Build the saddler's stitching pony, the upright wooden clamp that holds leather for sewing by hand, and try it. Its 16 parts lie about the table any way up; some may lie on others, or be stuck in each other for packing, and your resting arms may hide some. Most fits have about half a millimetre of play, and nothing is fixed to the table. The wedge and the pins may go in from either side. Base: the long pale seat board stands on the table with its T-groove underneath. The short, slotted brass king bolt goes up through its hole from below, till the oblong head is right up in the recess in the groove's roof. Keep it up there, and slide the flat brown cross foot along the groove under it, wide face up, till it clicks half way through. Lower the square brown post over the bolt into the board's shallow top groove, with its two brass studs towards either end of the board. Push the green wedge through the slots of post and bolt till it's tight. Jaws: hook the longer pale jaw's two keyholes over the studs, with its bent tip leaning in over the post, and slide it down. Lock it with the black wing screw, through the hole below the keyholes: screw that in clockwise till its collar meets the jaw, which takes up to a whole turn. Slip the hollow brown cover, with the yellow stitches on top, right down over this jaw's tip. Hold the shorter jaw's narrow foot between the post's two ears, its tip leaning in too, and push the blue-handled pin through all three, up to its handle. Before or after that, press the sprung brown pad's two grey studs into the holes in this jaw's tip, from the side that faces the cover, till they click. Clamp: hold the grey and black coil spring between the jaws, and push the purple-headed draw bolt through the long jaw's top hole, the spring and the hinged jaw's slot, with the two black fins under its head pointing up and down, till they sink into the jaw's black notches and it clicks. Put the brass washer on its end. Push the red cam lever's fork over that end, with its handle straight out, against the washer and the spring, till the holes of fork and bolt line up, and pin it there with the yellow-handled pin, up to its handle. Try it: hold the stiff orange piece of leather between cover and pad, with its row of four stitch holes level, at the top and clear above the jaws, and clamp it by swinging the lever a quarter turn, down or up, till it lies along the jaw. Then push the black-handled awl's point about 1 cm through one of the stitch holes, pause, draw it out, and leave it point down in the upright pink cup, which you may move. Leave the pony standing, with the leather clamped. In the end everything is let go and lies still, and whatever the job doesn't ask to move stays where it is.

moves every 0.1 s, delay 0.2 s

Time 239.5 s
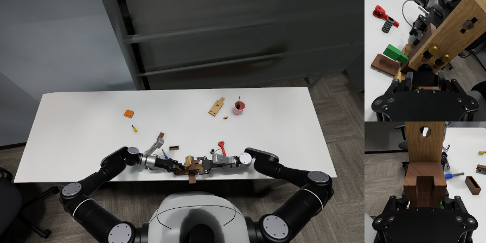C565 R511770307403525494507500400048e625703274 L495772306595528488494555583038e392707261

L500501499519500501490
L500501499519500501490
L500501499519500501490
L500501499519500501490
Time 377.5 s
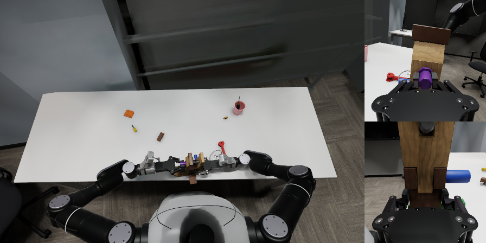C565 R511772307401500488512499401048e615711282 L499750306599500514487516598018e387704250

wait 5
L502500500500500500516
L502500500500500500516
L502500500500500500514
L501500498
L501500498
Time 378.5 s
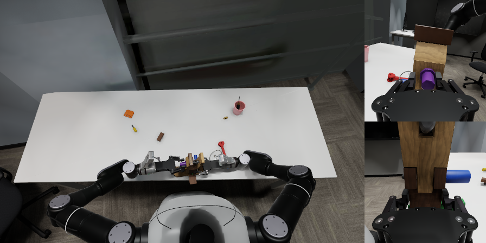C565 R511772307401500487513499401048e615711282 L499750307599500514486516598032e387704250

L501500498
hold
hold
hold
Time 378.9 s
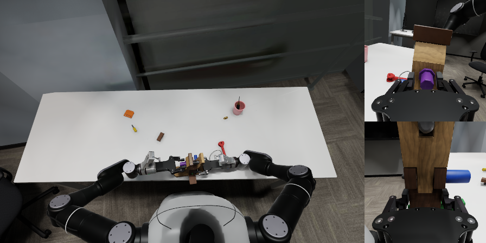C565 R511772307401500487513499401048e615711282 L500750306599500514487516598032e386704249

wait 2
L487493500
L473486499
L473485502
L481492506502501507500
L488497508504503514500
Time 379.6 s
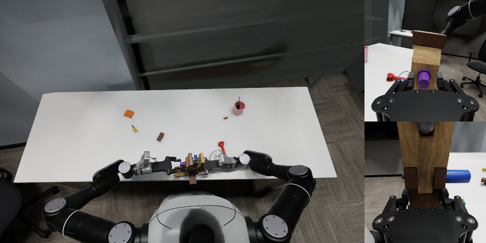C565 R511772307401500487513499401048e615711282 L492746306599500513487517598032e385701246

L490498512506504517534
L493500512505505517533
L494502514505505517523
L495504516506505518506
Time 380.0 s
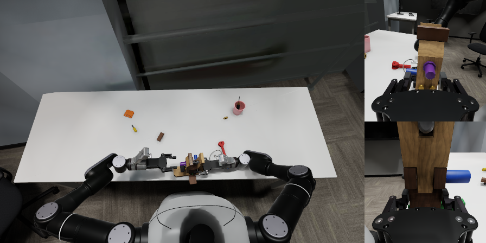C565 R511772307401500487513499401048e615711282 L488748308597523507490511599060e383697244

L495505518506505518500
L494506519505506517500
L493508521505506517500
L493510522505505518500
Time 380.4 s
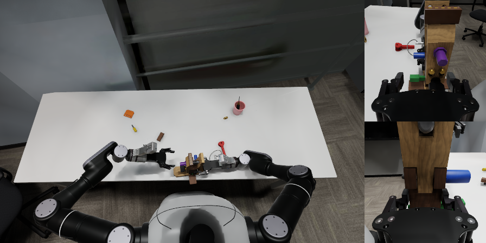C565 R511772307401500487513499401048e615711282 L485752315587550501497502600065e385694251

L493510523505505518500
L493511523505505518500e512500525
L492513524505505518500e514500526
L493512524505506517500
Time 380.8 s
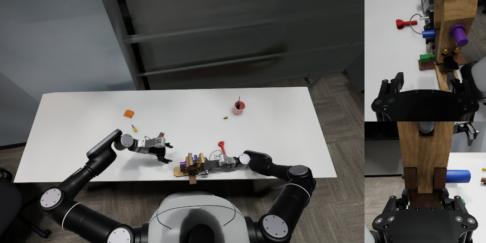C565 R511772307401500487513499401048e615711282 L481757322572569499504498600065e388693259

L493513524505506518500
L493514524504505518500
L492514523504505518500
L492513523504505518500
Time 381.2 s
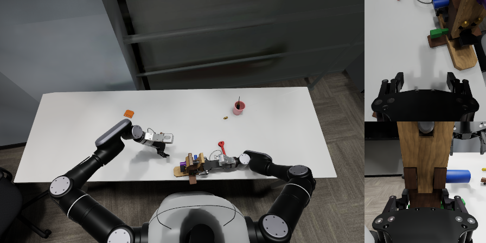C565 R511772307401500487513499401048e615711282 L477763331552586498513494599065e395691270

L492513523504506518500
L493513523504506518500
L493512521505505519500
L493511520505505519500
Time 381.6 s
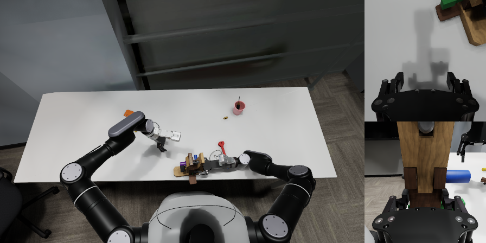C565 R511772307401500487513499401048e615711282 L473770341524597500523494597065e405687282

L493510519504506519500
L493509518504506519500e536483521
L495508516504506518500e537481519
L494506516504505519500
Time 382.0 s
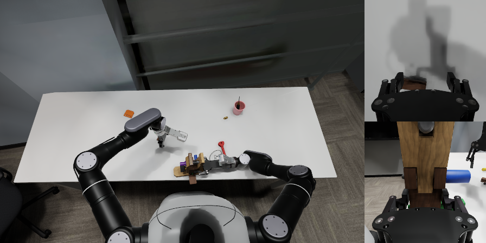C565 R511772307401500487513499401048e615711282 L470774347501600504531496595065e416683290

L494505515505505519500
L496504512504506518500
L497502507502504511500e528489507
L499503505502502505500e518490504
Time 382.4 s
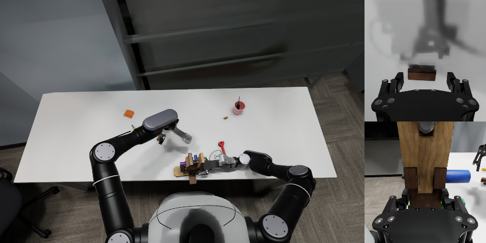C565 R511772307401500487513499401048e615711282 L468777352474596510539501592065e430678296

L496503506502501504500
L497506503501501504500
L497507503501501504500
L497507503501501504500
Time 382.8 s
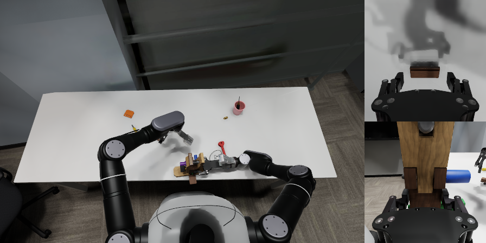C565 R511772307401500487513499401048e615711282 L467779354469594512540502591065e436677298

L498505502
L499502501
hold
hold
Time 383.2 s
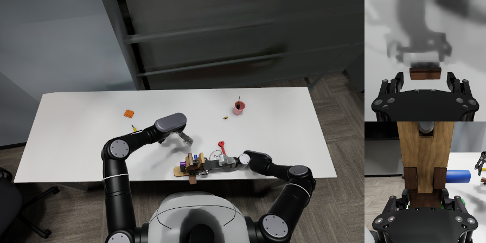C565 R511772307401500487513499401048e615711282 L466780354466593513541502591065e438678298

hold
L499503502
L499506502
L498508500
L498507500
L498507501
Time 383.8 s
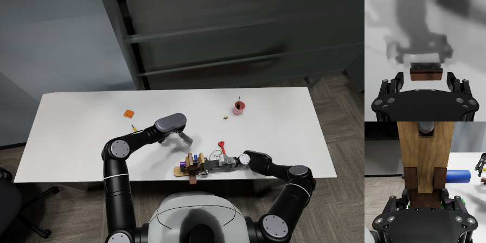C565 R511772307401500487513499401048e615711282 L466782354466593513541502591065e438679298

L499505501
L499506500
L499506501
L498507501
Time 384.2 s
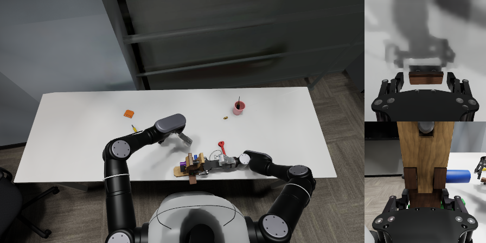C565 R511772307401500487513499401048e615711282 L465784355466593513541502591065e438681299

L498506501
L498507500
L498507500
L498508500
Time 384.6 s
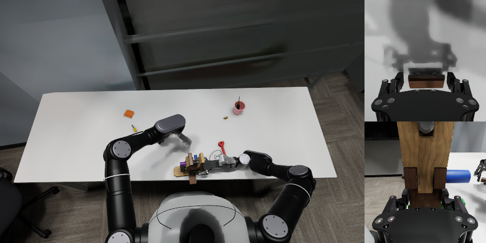C565 R511772307401500487513499401048e615711282 L464787355466593513541502591065e438682299

L499505501
L500503500
L500502500
L500503500
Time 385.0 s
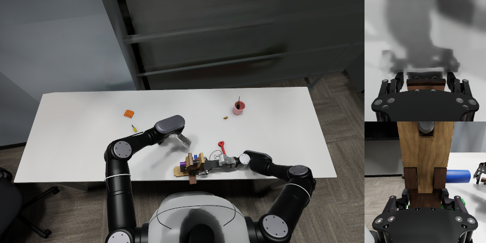C565 R511772307401500487513499401048e615711282 L464789355466593513541502591065e438684299

L500503500
L500502500
L500502500
L500500500
